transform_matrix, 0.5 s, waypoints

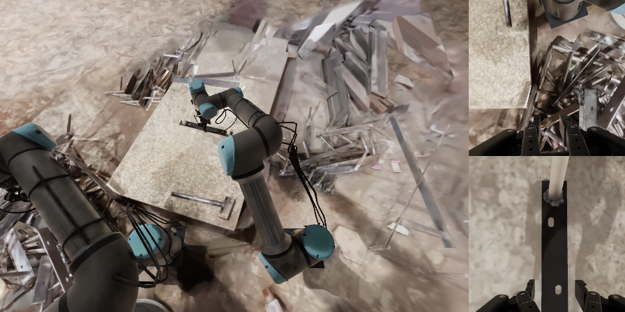R 663 163 87, -1 -3 -100, -96 30 0, 57. L 149 630 425, 10 0 -100, -95 31 -9, 29. Camera -98 -27 1077, 49 2 -87, 1 -100 -2
right matrix: -0.295 -0.955 -0.013 0.663 -0.955 0.295 -0.026 0.163 0.029 0.005 -1.000 0.087; gripper: 0.057
left matrix: -0.305 -0.947 0.097 0.149 -0.952 0.306 -0.002 0.630 -0.028 -0.092 -0.995 0.425; gripper: 0.029

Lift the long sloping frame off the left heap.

right matrix: -0.295 -0.955 -0.010 0.663 -0.955 0.295 -0.027 0.165 0.028 0.001 -1.000 0.251; gripper: 0.058
left matrix: 0.090 -0.990 0.110 -0.050 -0.981 -0.069 0.184 0.661 -0.174 -0.124 -0.977 0.410; gripper: 0.028
